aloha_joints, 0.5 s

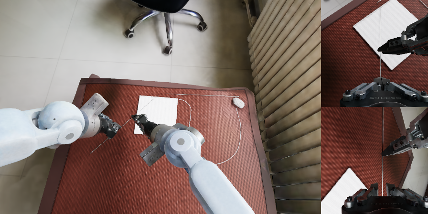R joints -13 56 -37 72 -36 13 -24, 640 -43 72, 51 57 -64, 43 47 77, 16. L joints -30 -72 94 -73 -112 34 -12, 599 4 76, 29 -25 -93, -67 -75 0, 2. Camera 365 -164 801, 41 3 -91, 7 -100 0
[-0.521, -1.258, 1.633, -1.275, -1.953, 0.586, -0.210, 0.02, -0.224, 0.969, -0.649, 1.262, -0.623, 0.223, -0.411, 0.16]

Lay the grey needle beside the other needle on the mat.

[-0.555, -1.280, 1.695, -1.277, -1.998, 0.549, -0.192, 0.00, -0.224, 0.973, -0.651, 1.261, -0.624, 0.219, -0.410, 0.00]
